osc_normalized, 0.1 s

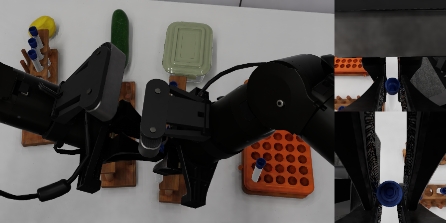R 204 -3 258, -2 52 -85, 100 1 -2, 11. L 204 11 302, 0 -83 -55, -100 0 1, 15. Camera 11 -25 739, 49 5 -87, 9 -100 0

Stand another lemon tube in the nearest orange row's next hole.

[0.000, 0.000, 0.000, 0.000, 0.000, 0.000, 0.93, -0.001, 0.000, -0.003, 0.000, 0.000, 0.000, 0.39]
